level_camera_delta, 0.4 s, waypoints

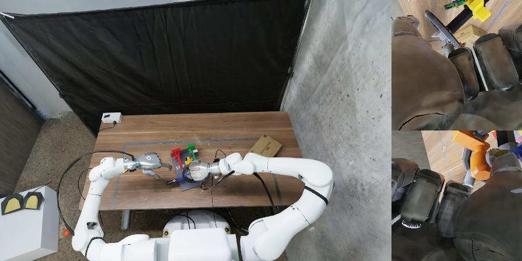R -23 1111 503, -24 69 69, 96 7 26, 22, tips -40 -149 230, -39 -181 233, -13 -144 130, 6 -146 130, 25 -150 123. L -181 1104 478, 43 90 -5, 70 -30 65, 45, tips -39 136 237, -40 191 237, -12 143 138, 9 144 134, 28 149 125. Camera 1391, -1 83 56, 100 2 0

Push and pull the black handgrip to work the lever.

R500500500500500500478t500500500i500500500 L543530504475474461498r500500500l500500500
